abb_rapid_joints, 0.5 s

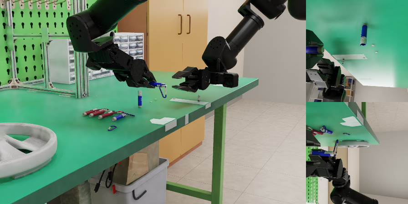R joints -56 -34 112 -72 41 -19 -49, 398 12 96, 19 98 0, 1 0 100, 26. L joints -67 28 -95 -42 107 65 -43, 452 95 99, -13 -85 -50, -5 -50 86, 13. Camera -173 1087 297, 51 -83 -22, -85 -53 0
T_ROB_R: MoveAbsJ [-55.6,-34.4,112.0,-71.9,40.6,-18.6,-49.0], vmax, fine, tool0;
T_ROB_R: g_MoveTo 25.7;
T_ROB_L: MoveAbsJ [-66.6,27.9,-95.4,-42.4,107.5,65.2,-42.7], vmax, fine, tool0;
T_ROB_L: g_MoveTo 13.0;

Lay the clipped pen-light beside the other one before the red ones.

T_ROB_R: MoveAbsJ [-52.7,-25.5,115.7,-47.5,-0.2,-62.0,-31.0], vmax, fine, tool0;
T_ROB_R: g_MoveTo 26.3;
T_ROB_L: MoveAbsJ [-59.4,42.0,-86.7,-59.1,146.5,58.4,7.1], vmax, fine, tool0;
T_ROB_L: g_MoveTo 10.8;
